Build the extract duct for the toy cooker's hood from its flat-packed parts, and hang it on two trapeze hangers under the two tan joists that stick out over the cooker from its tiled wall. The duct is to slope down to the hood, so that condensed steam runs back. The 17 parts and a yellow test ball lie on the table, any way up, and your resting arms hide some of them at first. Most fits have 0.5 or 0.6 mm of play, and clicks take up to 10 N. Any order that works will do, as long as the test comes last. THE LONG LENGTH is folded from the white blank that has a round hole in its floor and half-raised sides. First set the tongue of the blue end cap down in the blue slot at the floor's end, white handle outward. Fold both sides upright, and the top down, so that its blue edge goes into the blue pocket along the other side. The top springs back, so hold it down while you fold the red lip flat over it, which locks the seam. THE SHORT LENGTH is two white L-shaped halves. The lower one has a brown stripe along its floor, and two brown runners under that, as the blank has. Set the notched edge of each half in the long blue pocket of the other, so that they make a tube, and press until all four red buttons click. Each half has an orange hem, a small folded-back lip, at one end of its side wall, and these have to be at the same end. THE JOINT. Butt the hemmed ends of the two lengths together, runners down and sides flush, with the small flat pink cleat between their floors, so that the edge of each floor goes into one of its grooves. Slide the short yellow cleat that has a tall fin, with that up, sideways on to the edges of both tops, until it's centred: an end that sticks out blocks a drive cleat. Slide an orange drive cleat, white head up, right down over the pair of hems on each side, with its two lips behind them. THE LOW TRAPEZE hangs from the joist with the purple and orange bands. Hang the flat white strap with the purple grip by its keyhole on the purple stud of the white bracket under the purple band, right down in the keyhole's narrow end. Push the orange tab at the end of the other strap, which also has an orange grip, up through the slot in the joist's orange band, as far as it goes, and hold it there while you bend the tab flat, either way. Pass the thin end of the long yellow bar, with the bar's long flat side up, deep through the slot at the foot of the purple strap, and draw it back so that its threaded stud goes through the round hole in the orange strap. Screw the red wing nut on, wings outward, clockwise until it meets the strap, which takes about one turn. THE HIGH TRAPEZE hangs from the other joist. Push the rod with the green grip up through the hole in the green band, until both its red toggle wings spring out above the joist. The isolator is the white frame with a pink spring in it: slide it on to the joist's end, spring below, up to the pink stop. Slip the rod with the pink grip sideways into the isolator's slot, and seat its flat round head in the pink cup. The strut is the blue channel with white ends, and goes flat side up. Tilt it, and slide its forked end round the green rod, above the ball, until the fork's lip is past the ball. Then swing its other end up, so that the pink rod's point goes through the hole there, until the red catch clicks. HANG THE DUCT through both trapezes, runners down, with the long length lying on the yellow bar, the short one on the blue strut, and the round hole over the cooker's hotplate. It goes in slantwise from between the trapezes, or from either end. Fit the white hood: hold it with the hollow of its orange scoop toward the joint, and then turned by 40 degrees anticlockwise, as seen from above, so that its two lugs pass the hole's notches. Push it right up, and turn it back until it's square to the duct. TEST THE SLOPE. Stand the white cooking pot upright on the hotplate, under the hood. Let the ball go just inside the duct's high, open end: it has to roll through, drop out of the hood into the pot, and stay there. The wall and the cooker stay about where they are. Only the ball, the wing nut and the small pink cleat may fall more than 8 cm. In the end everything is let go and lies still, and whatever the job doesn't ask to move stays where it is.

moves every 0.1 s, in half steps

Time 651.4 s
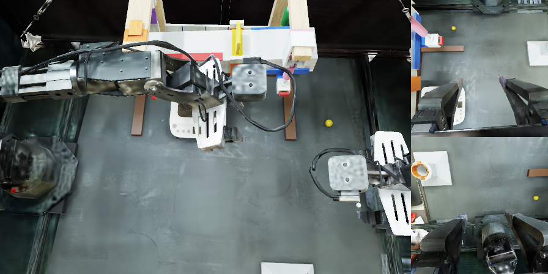C569 R565639275484599501503500600060 L517636307563578500500500400059

L511532440
L511534443
L515544442
L519552428501500502500
L513542441
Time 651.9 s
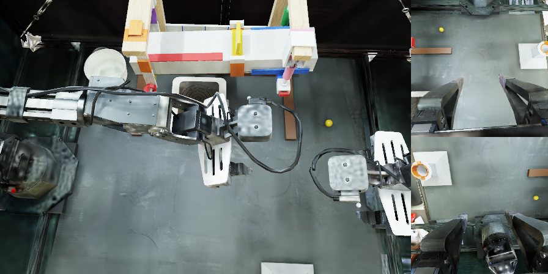C569 R565639275484599501503500600060 L520642293564577500500500400059

L514540443
L515548442501502502500
L516554427
L511542443
L512544444503502500500
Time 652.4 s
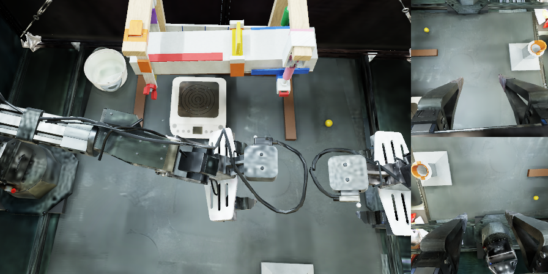C569 R565639275484599501503500600060 L523648281565576499499500400059

L517548443
L519556430
L511542443
L515538444503504497500
L522538443
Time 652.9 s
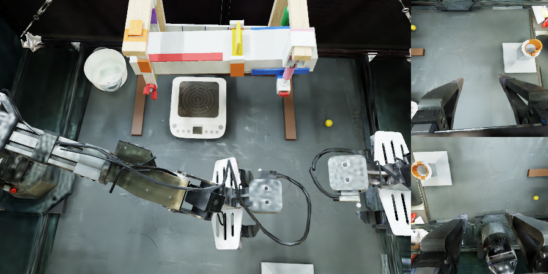C569 R565639275484599501503500600060 L526657271565576500500500400059

L525546428
L517532443
L517532443502504496500
L523536438
L525546431
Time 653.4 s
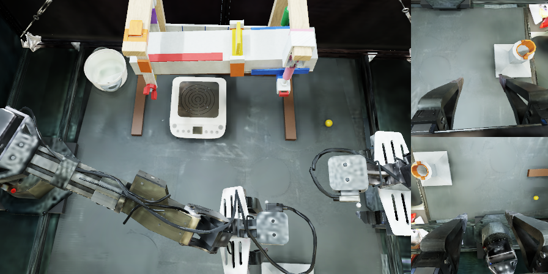C569 R565639275484599501503500600060 L529666260566575500500500400059

L515532442
L517530443502504496500
L521536439
L525544431500502494500
L521546421502504493500
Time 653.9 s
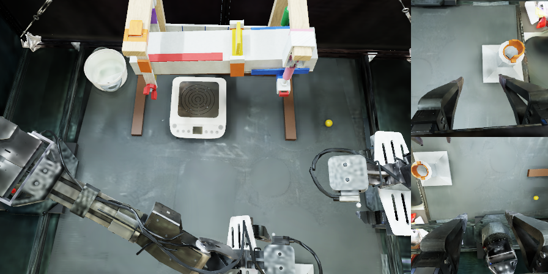C569 R565639275484599501503500600060 L533674248567574500500500400059

L521544426502504496500
L517532440
L516524452502502496500
L513520460
L510520462
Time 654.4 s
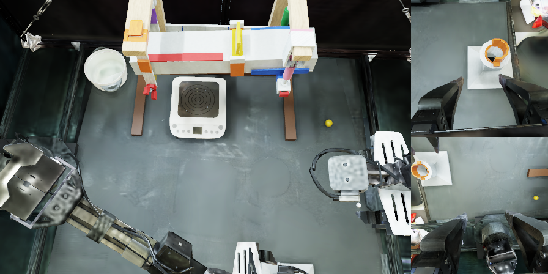C569 R565639275484599501503500600060 L537682237568573499499500400059

L506514471
L506510473
L506510476
L505508475
L503506476500502497500
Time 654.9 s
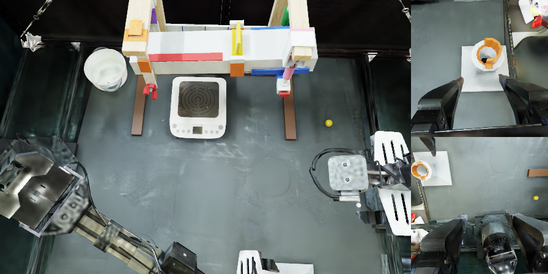C569 R565639275484599501503500600060 L538684234568573499499501400059

L503504476
L505504475
L503504476
L503500482
L502498487
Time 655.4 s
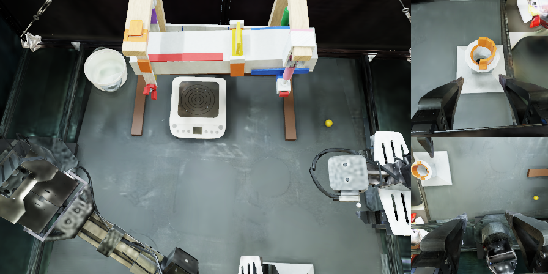C569 R565639275484599501503500600060 L539686232568573499498500400059

L501496489
L499496490
L498496489
L501498492
L500498494
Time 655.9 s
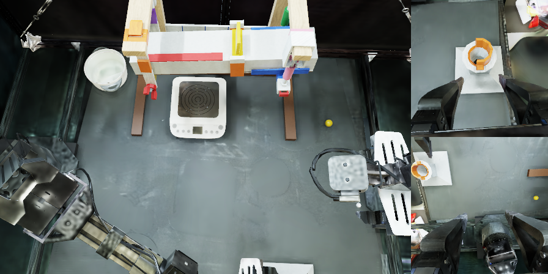C569 R565639275484599501503500600060 L539685230569572499498501400059

hold
hold
hold
L511510501500502497500
L523522502
L518518503
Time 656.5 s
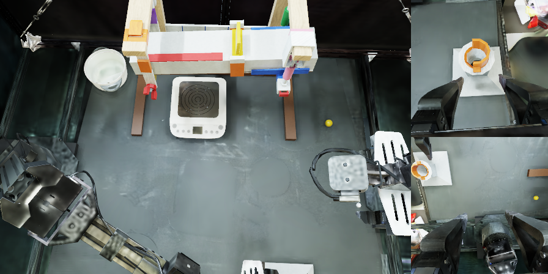C569 R565639275484599501503500600060 L540688229570572498496501400059

L520516504497502497500
L523514509
L526516512
L519510510500500497500
L516510510
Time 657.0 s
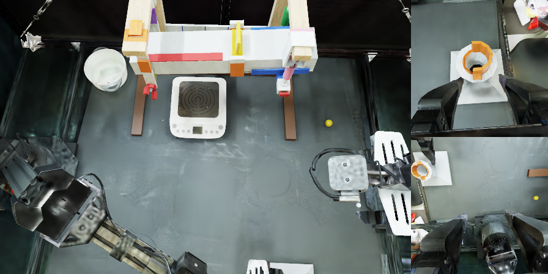C569 R565639275484599501503500600060 L544691229571571497496500400059

L515506508
L517506507
L519508510
L519508510
L514506509
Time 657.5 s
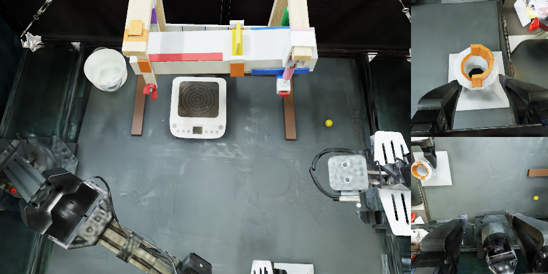C569 R565639275484599501503500600060 L546693229571570497495500400059

L509502508
L505498509
L505498509
L504498510
L505498509
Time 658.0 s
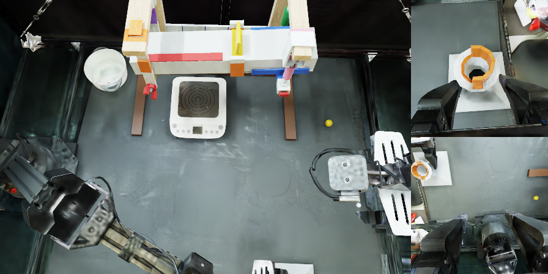C569 R565639275484599501503500600060 L547694229571570497495500400059

L504498507
L501496504
L503496503
hold
hold
hold
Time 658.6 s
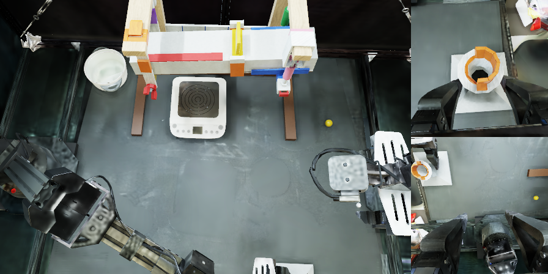C569 R565639275484599501503500600060 L547694230571570497496500400059

L500498500500500500469
L500498500500502500469
L500498500500500500482
L499500498500500500487
L499498498500500500487
L499498498500500500487
hold
hold
L499496498
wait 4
R482506497506500513500 L497470503
